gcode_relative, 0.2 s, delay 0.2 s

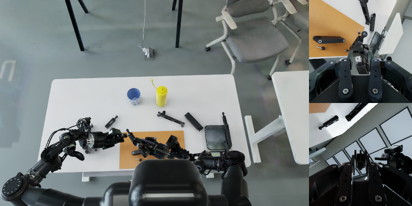R 311 97 171, 40 91 -14, -73 41 55, 21. L 315 159 223, 23 -76 -60, 39 -49 77, 34. Camera 34 -2 1272, 41 1 -91, 0 -100 -1

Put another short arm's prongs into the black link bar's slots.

T1 G91 G1 X-0.3 Y-0.2 Z-0.7 A-0.1 B0.0 C0.1 S9.6
T2 G91 G1 X2.2 Y-1.3 Z0.1 A4.5 B-4.2 C-2.9 S34.8
